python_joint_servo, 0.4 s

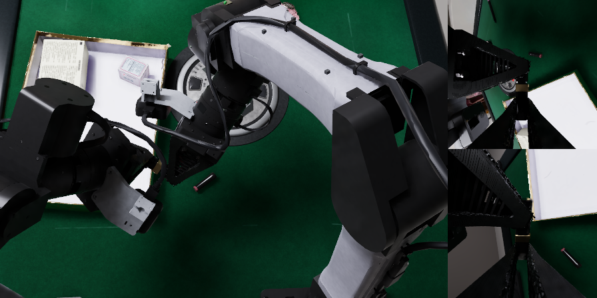R joints 27 108 78 -81 -43 -48, 190 -2 124, -54 48 -69, 70 -20 -69, 15. L joints -31 55 35 -29 18 99, 208 45 138, 37 -58 -73, -54 51 -67, 16. Camera 1 2 704, 36 -12 -93, -4 -99 11
right.servo_j([0.474, 1.883, 1.366, -1.417, -0.742, -0.842])
right.gripper.move(0.015)
left.servo_j([-0.539, 0.968, 0.617, -0.511, 0.309, 1.732])
left.gripper.move(0.016)

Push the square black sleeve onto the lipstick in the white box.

right.servo_j([0.480, 1.882, 1.397, -1.412, -0.772, -0.835])
right.gripper.move(0.001)
left.servo_j([-0.570, 0.967, 0.608, -0.512, 0.330, 1.719])
left.gripper.move(0.000)
